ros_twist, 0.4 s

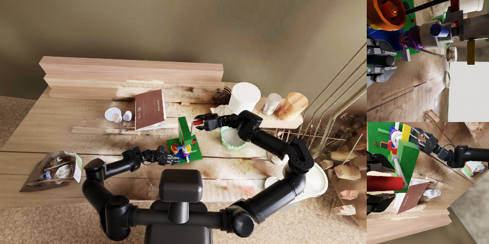R 507 -83 361, 29 75 -59, 74 22 64, 41. L 401 33 57, 4 -93 -38, -100 -5 0, 22. Camera -110 -7 1276, 56 0 -83, 4 -100 2

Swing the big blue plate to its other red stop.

right_twist: {linear: {x: -0.021, y: -0.055, z: 0.042}, angular: {x: 0.00, y: 0.00, z: 0.00}}
right_gripper: {position: 0.040}
left_twist: {linear: {x: -0.007, y: -0.030, z: 0.003}, angular: {x: 0.00, y: 0.00, z: 0.19}}
left_gripper: {position: 0.011}
